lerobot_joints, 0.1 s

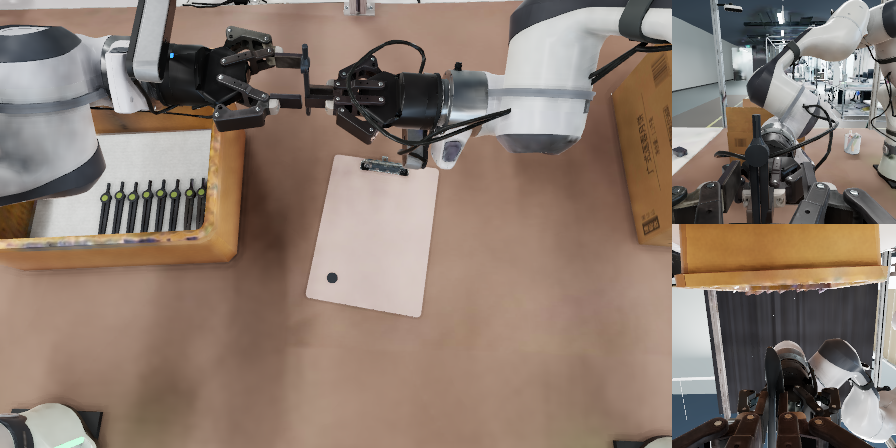R joints 16 28 20 -109 114 114 35, 498 50 334, -2 100 9, -100 -2 1, 12. L joints -22 8 -4 -124 -103 112 133, 486 67 383, 0 -100 -8, -100 0 0, 56. Camera 134 -24 853, 33 7 -94, 4 -100 -6
{"right_j1.pos": 15.9, "right_j2.pos": 27.8, "right_j3.pos": 20.1, "right_j4.pos": -109.5, "right_j5.pos": 113.7, "right_j6.pos": 114.3, "right_j7.pos": 34.8, "right_grip.pos": 14, "left_j1.pos": -21.9, "left_j2.pos": 7.8, "left_j3.pos": -3.7, "left_j4.pos": -124.3, "left_j5.pos": -103.4, "left_j6.pos": 112.3, "left_j7.pos": 133.4, "left_grip.pos": 63}

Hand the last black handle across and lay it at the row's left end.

{"right_j1.pos": 15.9, "right_j2.pos": 27.3, "right_j3.pos": 20.1, "right_j4.pos": -110.0, "right_j5.pos": 113.6, "right_j6.pos": 114.6, "right_j7.pos": 34.6, "right_grip.pos": 0, "left_j1.pos": -22.3, "left_j2.pos": 9.4, "left_j3.pos": -3.6, "left_j4.pos": -123.2, "left_j5.pos": -103.9, "left_j6.pos": 113.4, "left_j7.pos": 133.7, "left_grip.pos": 63}
